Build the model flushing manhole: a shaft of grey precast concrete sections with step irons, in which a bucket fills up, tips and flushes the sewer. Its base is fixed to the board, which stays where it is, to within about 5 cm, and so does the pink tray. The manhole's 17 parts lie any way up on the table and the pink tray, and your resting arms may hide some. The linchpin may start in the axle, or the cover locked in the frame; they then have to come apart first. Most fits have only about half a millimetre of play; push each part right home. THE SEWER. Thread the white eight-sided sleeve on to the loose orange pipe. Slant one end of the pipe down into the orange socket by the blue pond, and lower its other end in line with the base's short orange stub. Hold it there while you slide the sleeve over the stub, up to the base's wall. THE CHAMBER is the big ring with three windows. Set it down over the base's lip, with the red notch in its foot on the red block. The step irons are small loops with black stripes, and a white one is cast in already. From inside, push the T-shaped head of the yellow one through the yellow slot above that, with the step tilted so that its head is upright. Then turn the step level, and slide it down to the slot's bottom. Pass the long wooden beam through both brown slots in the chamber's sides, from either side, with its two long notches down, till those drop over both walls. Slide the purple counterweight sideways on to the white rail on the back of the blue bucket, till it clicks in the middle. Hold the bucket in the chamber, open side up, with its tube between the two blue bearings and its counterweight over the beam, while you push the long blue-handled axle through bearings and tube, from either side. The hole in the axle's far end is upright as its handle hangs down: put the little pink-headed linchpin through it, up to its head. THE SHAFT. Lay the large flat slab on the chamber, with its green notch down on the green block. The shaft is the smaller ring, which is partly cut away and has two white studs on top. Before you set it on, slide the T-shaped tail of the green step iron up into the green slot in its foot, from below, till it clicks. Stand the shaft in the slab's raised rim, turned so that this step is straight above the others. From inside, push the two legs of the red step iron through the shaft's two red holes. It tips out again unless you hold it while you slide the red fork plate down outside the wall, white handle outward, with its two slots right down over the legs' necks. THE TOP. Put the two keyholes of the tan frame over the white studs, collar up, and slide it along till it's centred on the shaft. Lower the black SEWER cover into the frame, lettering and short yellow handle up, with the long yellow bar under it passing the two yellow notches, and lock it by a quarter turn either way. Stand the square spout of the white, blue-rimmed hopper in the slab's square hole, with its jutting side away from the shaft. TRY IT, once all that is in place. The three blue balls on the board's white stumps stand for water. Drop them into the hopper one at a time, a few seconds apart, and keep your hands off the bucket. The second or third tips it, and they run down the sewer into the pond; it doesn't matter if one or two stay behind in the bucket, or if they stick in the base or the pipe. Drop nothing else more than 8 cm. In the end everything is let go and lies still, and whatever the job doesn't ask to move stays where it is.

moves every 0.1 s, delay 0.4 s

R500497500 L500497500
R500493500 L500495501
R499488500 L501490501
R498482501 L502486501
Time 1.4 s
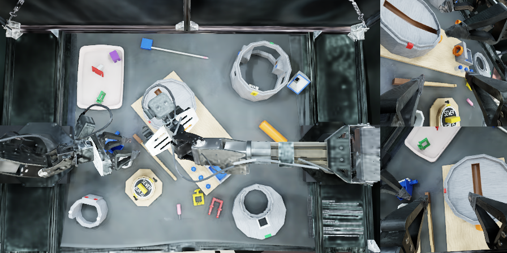C584 R478676272447574541576519562062 L465681254585546524551433447062

R496477501 L504482501
R496473501500500503500 L504481501
R496470500500500504500 L504480501
R496467500501500504500 L504480501
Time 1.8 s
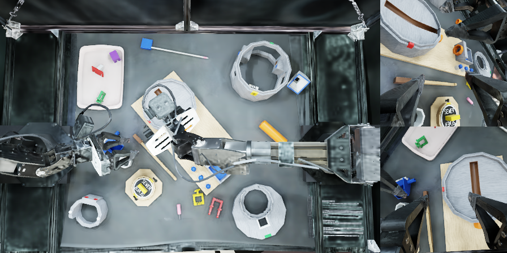C584 R479676272450576541577517562062 L464679254585547524552434446062

R496465502501499504500 L504480501
R497465501500499504500 L504480500
R509457512499503503500 L505479500
R522449524498507502500 L505479499
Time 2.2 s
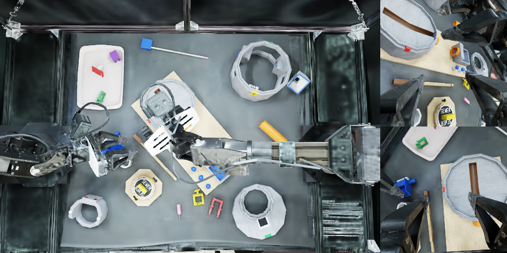C584 R479672272450576541577517562062 L464674254585547524552434446062

R539451537496512501500 L505478500500499498500
R551458544494514500500 L505479500
R561467542493515499500 L505478499499500497500
R567473539493515498500 L506479499499500497500
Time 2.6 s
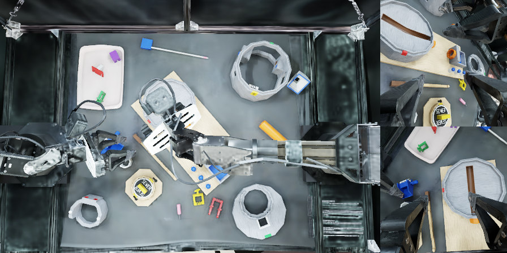C584 R482665275453578542579516559062 L464669254585547524552433446062

R570476531492515497500 L506478498499501497500
R572479525492514497500 L507477498499501497500
R574483518491514497500 L514464496498503492500
R576485514490514498500 L521451496497504488500
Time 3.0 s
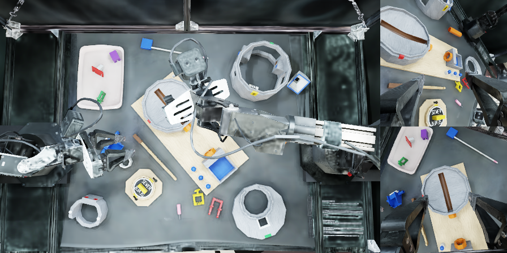C584 R502653291463582543589519541062 L464664254585546524551432447062

R575488506490514498500 L531437492497507482500
R573491502490513498500 L537430488496510479500
R558494496491510498500 L538431481496517482500
R545497495493507499500 L537434477497522485500
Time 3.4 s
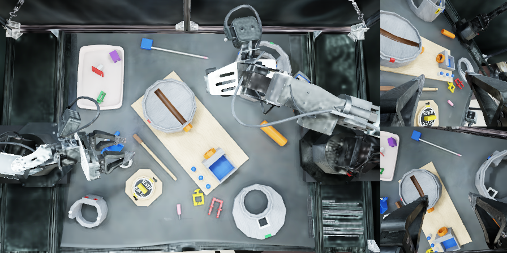C584 R528647299474588539596518522062 L468655253589541520545428447062

R523499495496503499500 L528448482497518488500
R509500498 L516469489498513497500
R501501499 L508488497502508505500
L509492498504512510500
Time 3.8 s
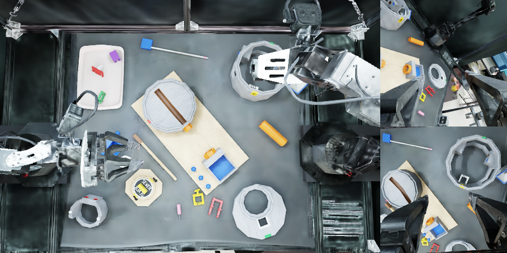C584 R550644299481593533598518505062 L480633246598521502519418446062

L504506513505511521500
L498518529505507530500
L486527549506496536500
L477529561506488537500
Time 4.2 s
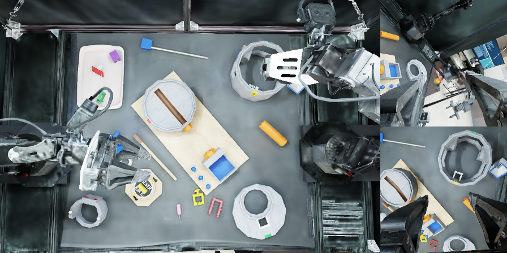C584 R552644298482593532598518504062 L484627242597522487512415450062

L469523568506481534500
L464518570506477532500
L460510569506474528500
L457505568507472526500
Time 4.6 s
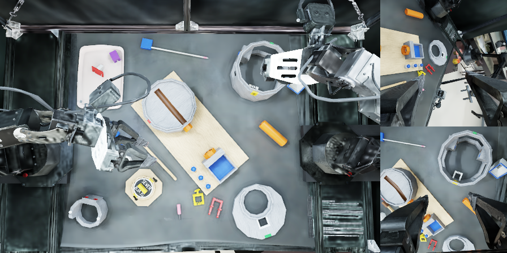C584 R552644298482593532598518504062 L480638254579560487547428449062

L454498565507470523500
L452493561508469521500
L459491548507474515500
L468489537506480511500
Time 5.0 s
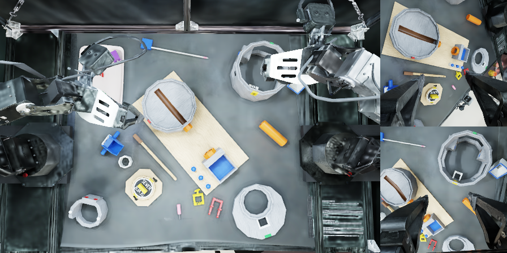C584 R552644298482593532598518504062 L466645277550586510583456466062

L482490522504488505500
L493492511503494501500
L498492506
L500493504
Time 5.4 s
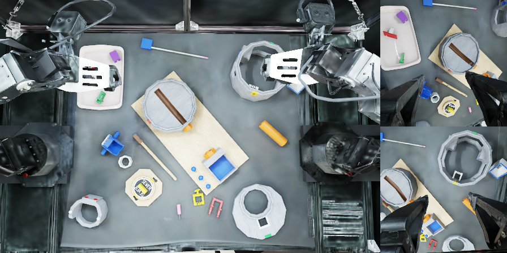C584 R552644298482593532598518504062 L451645294523593528597478493062

L500493503
L500493503
L500494503
L499496502
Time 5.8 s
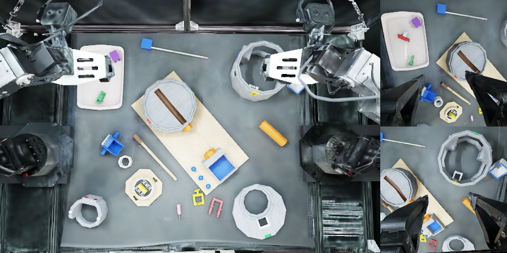C584 R552644298482593532598518504062 L449645296520593530598480497062

L499497501
L499499501
hold
hold
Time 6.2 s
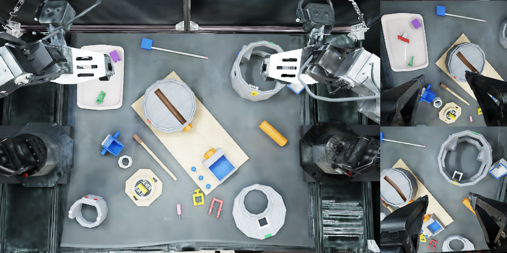C584 R552644298482593532598518504062 L449643297520593531598480498062

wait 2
R497502492500492499500 L502501493500507501500
R495505484501484498500 L504503487501513502500
R493509471503471497500 L507508476502524504500
R491510461504461496500 L509513468502533505500
R492511456505456496500 L508516462503538506500
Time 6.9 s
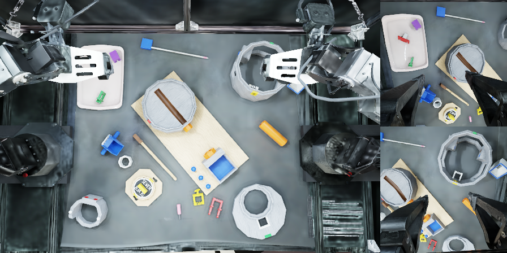C584 R552645297482593531598516510062 L449643296521593531598479494062

R493512454505455496500 L507517460503540505500
R495513453506454497500 L505518459504541505500
R497513453506454498500 L504518459505541504500
R500513455507455499500 L502518458505541504500
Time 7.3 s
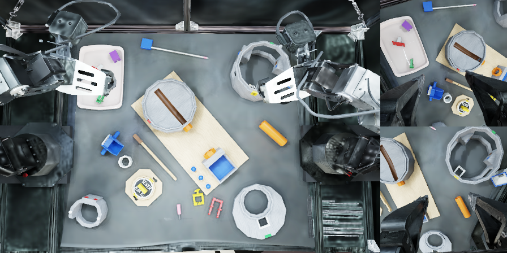C584 R550649287475594525587510549062 L452644289527592527591484462062

R501513456507456500500 L501518458505541503500
R502511464506465501500 L499518461505539503500
R503509472504473501500 L498518462506537502500
R502505484501485501500 L497516469504529501500
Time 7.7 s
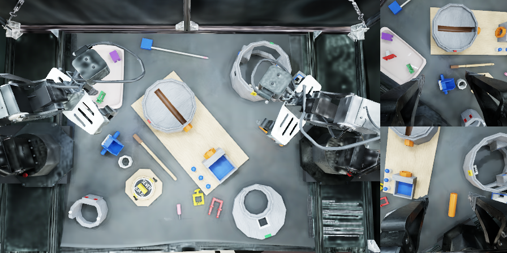C584 R549654269466593514538500592062 L454649274536592517556494417062

R501502491500494500500 L497514475503523501500
R500500496 L498511485501513502500
R500500496 L498508492500506502500
R500500497 L498507495499502502500
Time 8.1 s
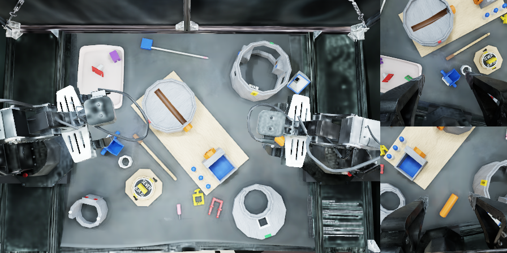C584 R550657261463592508509495600062 L454653263541591508517501402062

R500499497 L499507495
R500500498 L499507495
L499507495
L499506497
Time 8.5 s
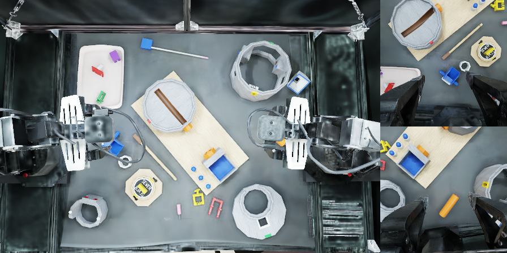C584 R550657261462592507508495600062 L454653261541591507511503401062

L500503498
L500502499
hold
hold
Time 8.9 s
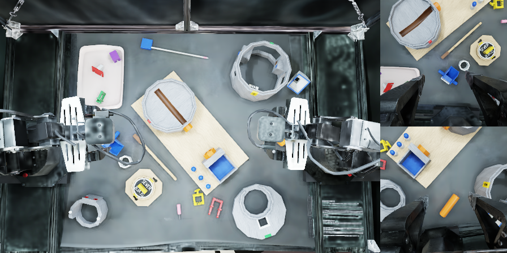C584 R550657261463592507508495600062 L453654260540591506510502401062

hold
R501499494500493498500 L499500495500507502500
R502498490501487496500 L498499490501514504500
R503496481502476493500 L497496480501524507500
R503492474502467491500 L496491474502532508500
R504490470501461491500 L495488469501538508500
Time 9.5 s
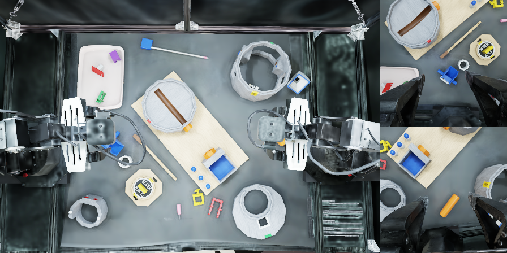C584 R550657260463593506506496600062 L453655260539592505507502400062

R506489468499459491500 L493486468499541508500
R507487468498459492500 L492485468498542507500
R509486468498458493500 L491484468497541506500
R510484468496457494500 L489484468496542505500
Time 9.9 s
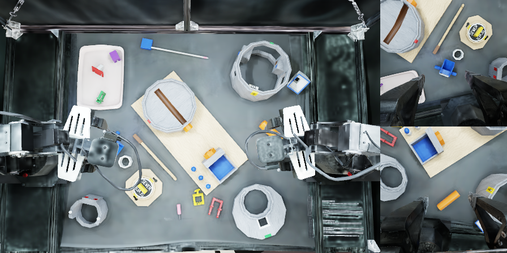C584 R553656252473596496468495595062 L451655251528596494469503405062

R511484469495457495500 L488483468495542505500
R511484472494459496500 L487482471493540504500
R511483474493461497500 L488482473492539503500
R509486479494469498500 L490484479493531501500
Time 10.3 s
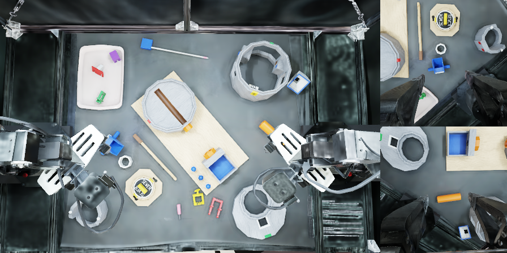C584 R557653241489598483424503565062 L447651240512597481424497435062

R507488484495476498500 L492486483494524500500
R503492490497486499500 L495490490497513500500
R500495495498494500500 L498493495498505500500
R498496498 L500495497
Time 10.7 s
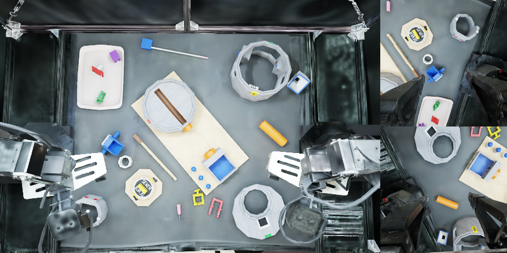C584 R562648233504596474403510522062 L443646231496596471403489478062

R498497498 L501495498
R497497499 L501496499
R497497499 L501496499
R499498499 L501497499
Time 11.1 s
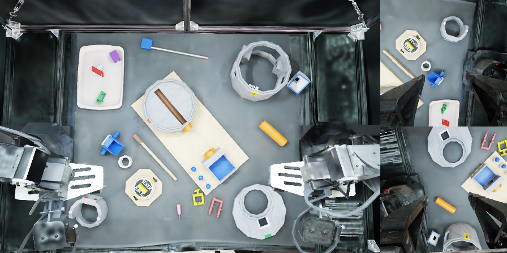C584 R563647231509596472401512511062 L442645229492595470401488489062

L500498499
hold
hold
hold
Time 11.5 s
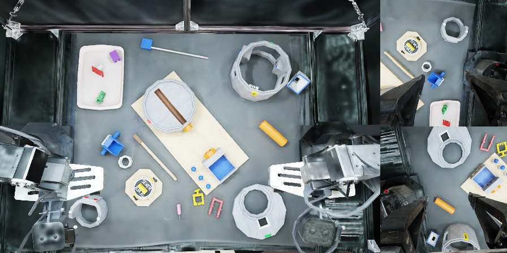C584 R563646230508596472401512510062 L442644228492595469401489489062

R499505504501507499500 L505508502503494504500
R497512509502515497500 L511517504506488508500
R496523517504527495500 L519534508512478514500
R497533524506536492500 L524546510517472519500
R498538527507541492487 L525556512522468520500
R500539529507543492487 L524560512525467520500
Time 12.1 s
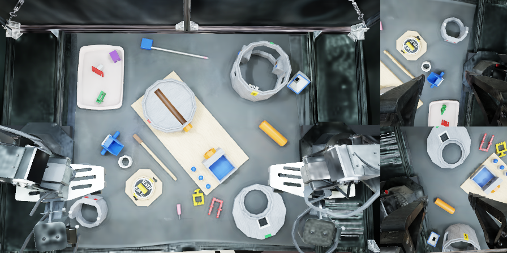C584 R562647231507596472402512516062 L443646229490595471403485483062

R503540530507544492493 L520563513528468517500
R505540531507545493500 L517566513530469515500
R508540531507544494500 L510568514531473512500
R511540530507544494500 L505569514531475510500
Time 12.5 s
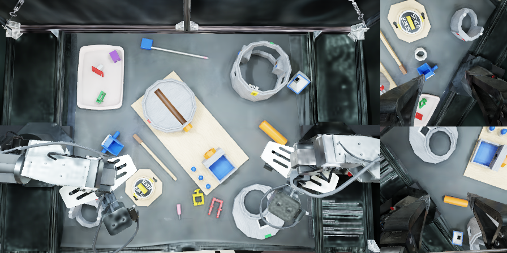C584 R560658239504597477422517561051 L452665233474596487424471441062

R513540530507544495500 L498557513525483506500
R515539529507544496500 L493545512518489504500
R519539528507544496500 L493524507510496502500
R521539528506544496500 L494510505505499501500
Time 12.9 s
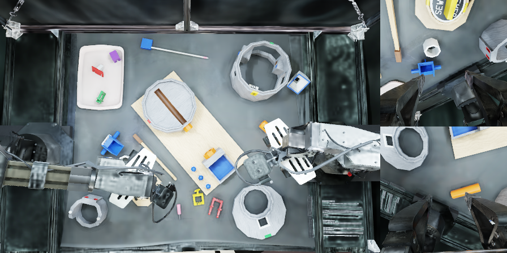C584 R562673250501599485476514596050 L457692238457590510460491409062

R523541526506543497500 L495502503
R525544524506542497500 L495500503
R522541518505533498500 L495500503
R519537513504524498500 L495500503
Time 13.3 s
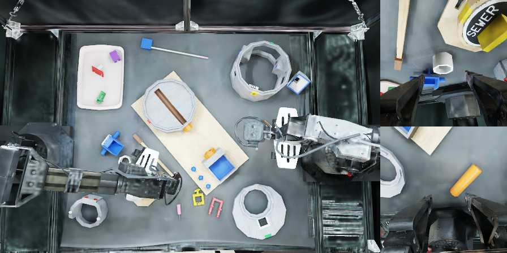C584 R567686258500600493532507595050 L456700239454587516466500406062

R514524507503513498500 L497499502
R510513503501505498500 L499498501
R508507501
R507505501
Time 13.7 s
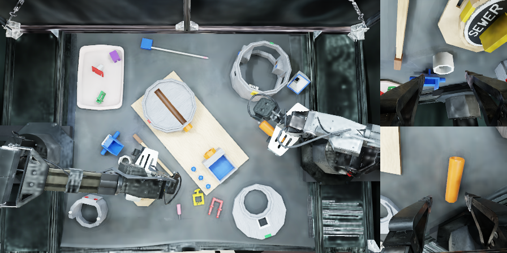C584 R572697264499600498564502577050 L455701240453587517466501406062

R507505501
R506505501
R505504501
R503502501
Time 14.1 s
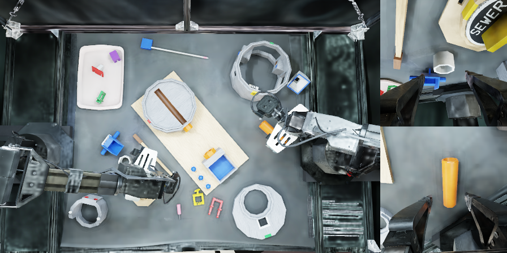C584 R573699264499600499567501574050 L455701240453587518466501406062

hold
hold
hold
hold
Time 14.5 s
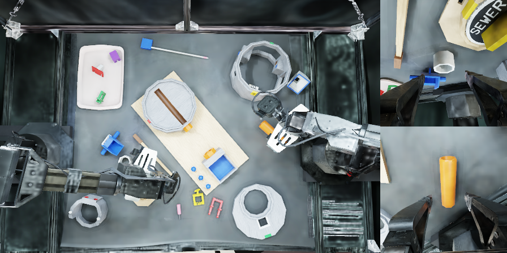C584 R574700264501600499567500574050 L455700240454587518466502406062

R500506500 L498505501
R500511500501500500500 L495510503
R499514500 L493513504499499500500
R499514499 L493514504
R499513499 L493513504
R499510499 L494511505
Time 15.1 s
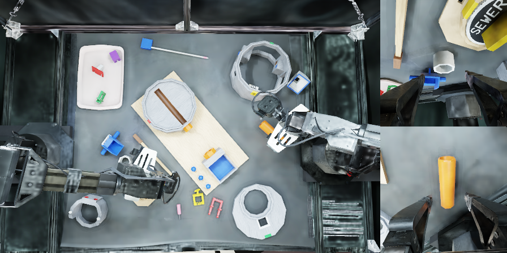C584 R574703265501600500567500574050 L454702240454587518466501406062

R500506499 L496508504
R500506498 L497508503
R500507498 L495509504
R499508498 L494511504
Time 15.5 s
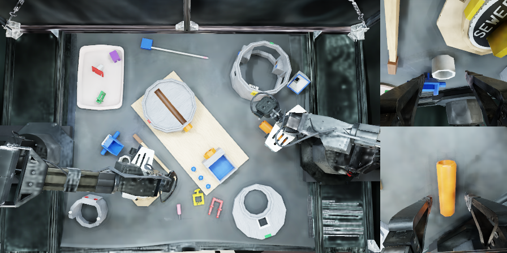C584 R574707265501600500568499574050 L452705241455587517466501406062

R500508498 L495511505
R499504498 L496509504
R500502498 L497506504
L498504503
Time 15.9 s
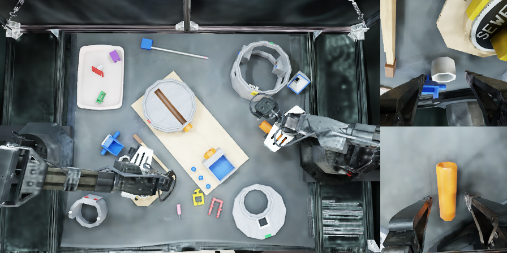C584 R574709265501600500568499574050 L451707241455588517466501406062

L498504503
L498504503
L498504503
L498503502
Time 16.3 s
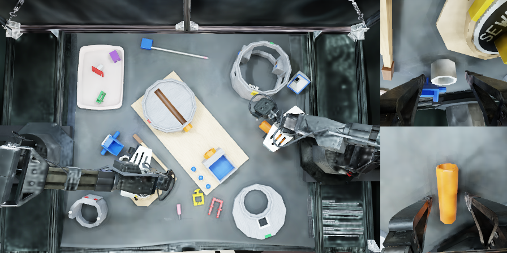C584 R574710265501600500568499574050 L451708241455588517466501406062

L499502501
hold
hold
hold
hold
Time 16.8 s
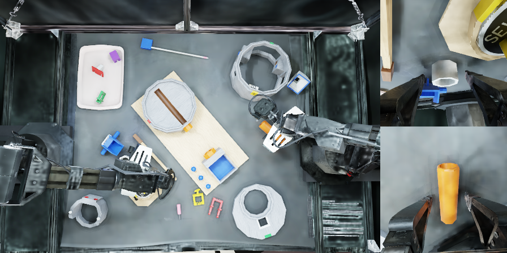C584 R574710265501600500567499574050 L450709242454587517467501406062

R500500500500500500460 L500500500500501500460
R500500500500500500460 L500500500500500500460
R500500500500500500463 L500500500500500500460
R500500500500500500473 L500500500500500500463
R500500500500500500473 L501500500500500500463
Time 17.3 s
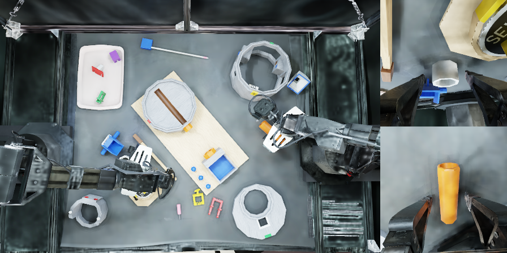C584 R574710265501600500567499574036 L450709242454587517467501406048

R500500500500500500473 L500500500500500500463
hold
hold
hold
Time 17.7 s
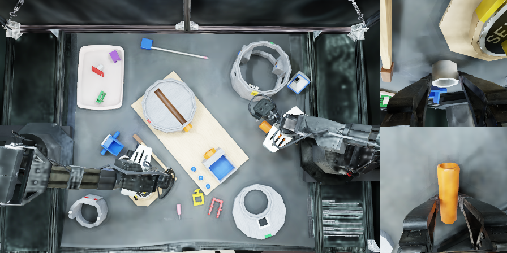C584 R574710265501600500567499574027 L450709242454587517467501406037

hold
R499497500 L501497500
R499494500 L500494500
R496480503502495499490 L501489500
R491467506505490498490 L502486500
R480465513510478493490 L504482499498499497490
R472469519514468488490 L506480499498499496490
R463471521518463486490 L507481500495494493490
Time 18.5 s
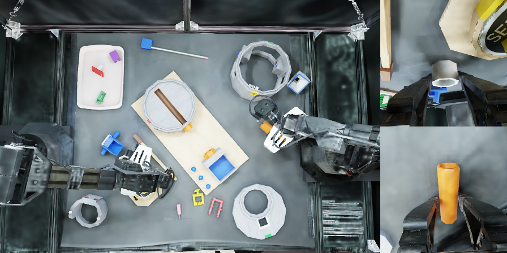C584 R575707265504600501565497576028 L449708242452586517467501406037

R459470522520463486490 L508483501491490490490
R451466519522464486490 L512484504487484484490
R446463517524466487490 L513485505485480481490
R440458510526468488490 L518481509484474476490
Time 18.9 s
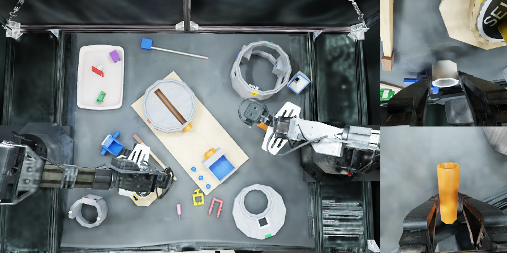C584 R569699270514598517537479591028 L449703242453587515470500405037

R437455505528469489490 L523476513483471472490
R436451497529474493490 L526471520485469469490
R437448492530478496490 L527468524488468468490
R448444490532492508490 L531464526490471467490
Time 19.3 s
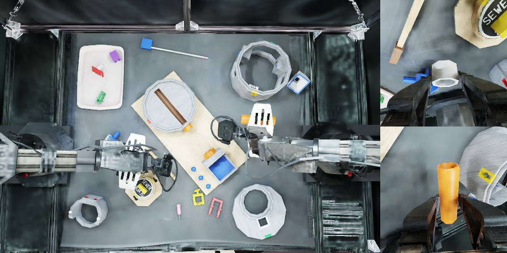C584 R552688276517586549490452587028 L453699244472596490492488401037

R458441491533504519490 L536460527491475465490
R463444491531509527490 L549455518494487461490
R466447490528510529490 L560452509498498459490
R472461493518506521490 L562448508504501459490
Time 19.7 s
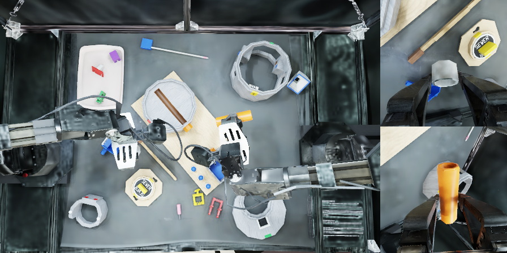C584 R530671273504557582468423555028 L464687253522593472523467408037

R478474496509503513490 L560444514506499460490
R487483499504502507490 L553443524509495464490
R494486502502501505490 L546445530510492469490
R497488502501501505490 L534460523508492479490
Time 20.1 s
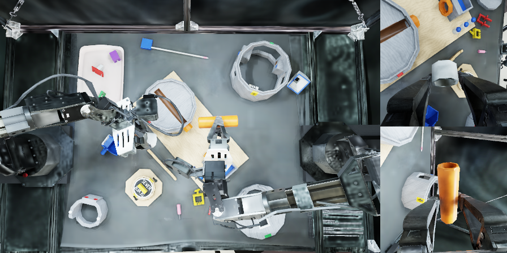C584 R520659270500533594493406533028 L480674257559575471510458410037

R497489502501501505490 L525471515505494486490
R497489502501501504490 L515484506502498493490
R498489502501501504490 L510490501501500496490
R499490502500501504490 L507492499
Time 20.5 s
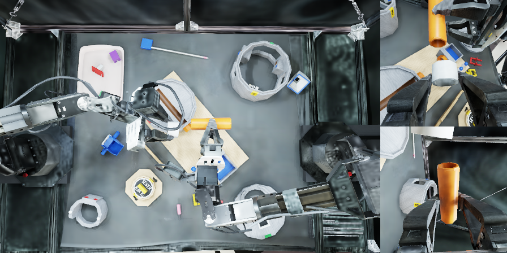C584 R517658269500530595496405530028 L495659266584552483502467405037

R500493502 L506493499
R500495502 L506493499
R501495502 L506493499
R501496501 L504495499
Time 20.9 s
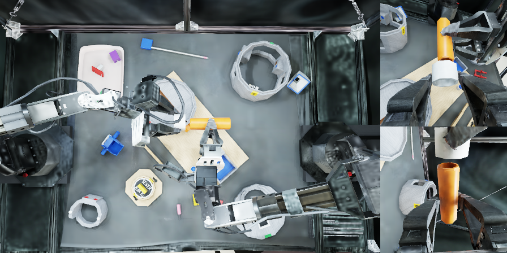C584 R516656269500529596498404529028 L497656268586548486503468405037

R501497501 L502497499
L501498499
hold
hold
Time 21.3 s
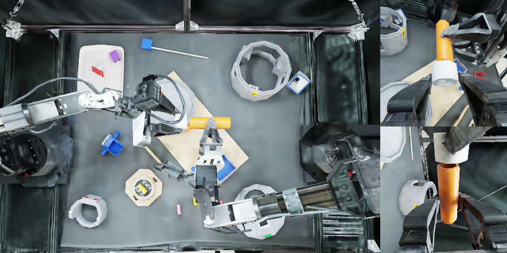C584 R516655269500530596500404530028 L499655267587547486502469405037

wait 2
R498499500
R497498500501500499490
R497498500
hold
R499503500
R499503500
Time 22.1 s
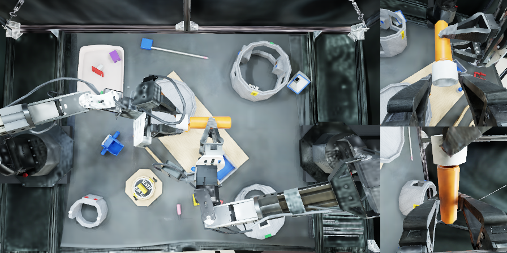C584 R516654270499530596501404530028 L499655267587547486501469405037

R499503500
R499503500
R500503500
R499503500
R500503500
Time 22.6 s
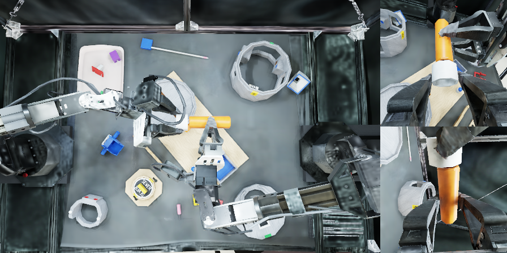C584 R516653270499529596501404529028 L499655267587547486501469405037

R500501500
hold
hold
R499501500
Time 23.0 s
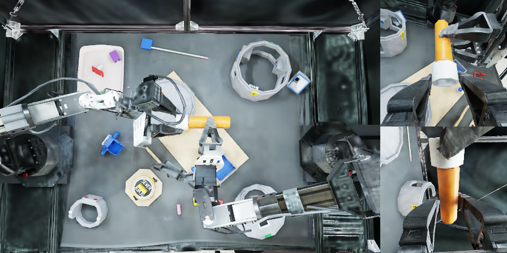C584 R516654270500529596500404529028 L499655267587547486501469405037

R498501500
R498500499
R498500499
R498500500
hold
R498499499
R498499499
